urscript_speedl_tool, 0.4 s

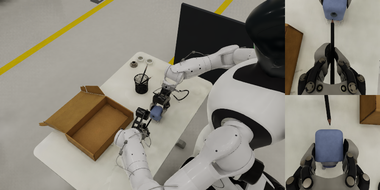R 76 1073 762, -39 68 -61, -84 1 55, 62. L 10 1059 647, 34 67 67, 89 0 -45, 7. Camera 1126, 0 77 64, 100 0 0

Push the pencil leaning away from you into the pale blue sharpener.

speedl(in_tool([0.000, 0.000, 0.000, 0.00, -0.01, -0.01]), a=5) # right
rq_move(214) # right
speedl(in_tool([0.018, 0.008, 0.020, 0.00, 0.00, 0.00]), a=5) # left
rq_move(255) # left
